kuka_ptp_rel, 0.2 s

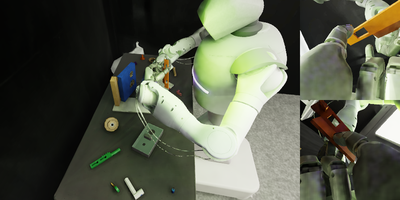R joints 22 -54 51 115 -75 10 17, 331 -29 244, -24 93 -28, -97 -26 -1, 3, tips -44 -85 192, -43 -94 191, -29 -73 101, -9 -76 96, 11 -84 87. L joints 52 -48 37 101 -48 41 4, 333 -3 307, -69 -71 -15, 72 -65 -25, 40, tips -48 72 197, -47 121 196, -23 80 98, -2 81 92, 15 86 84. Camera 364 727 826, 4 -70 -72, -100 -5 0

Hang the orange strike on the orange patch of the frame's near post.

R: GRIP(0.0)
L: PTP_REL {A1 1.38, A2 -0.56, A3 -1.40, A4 -0.75, A5 0.33, A6 0.05, A7 1.10}
L: GRIP(42.1)
